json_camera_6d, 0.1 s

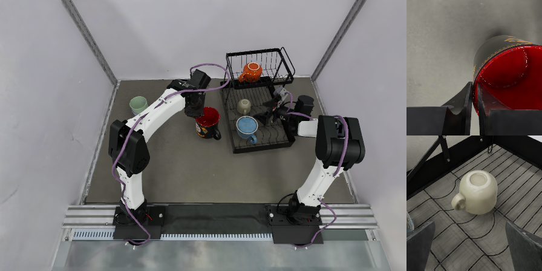R 268 -120 933, -78 -42 47, 60 -70 39, 81. L -30 -91 865, 10 2 100, 99 13 -10, 5. Camera 859, -3 -49 -87
{"right": {"position": [0.268, -0.120, 0.933], "rotation": [-0.165, -0.583, -0.795, 0.603, -0.698, 0.386], "gripper": 0.081}, "left": {"position": [-0.030, -0.091, 0.865], "rotation": [0.133, -0.991, 0.003, 0.986, 0.132, -0.098], "gripper": 0.005}}

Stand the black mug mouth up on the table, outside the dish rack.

{"right": {"position": [0.254, -0.118, 0.965], "rotation": [-0.155, -0.563, -0.812, 0.609, -0.702, 0.370], "gripper": 0.083}, "left": {"position": [-0.030, -0.076, 0.886], "rotation": [0.107, -0.994, -0.022, 0.989, 0.108, -0.101], "gripper": 0.000}}
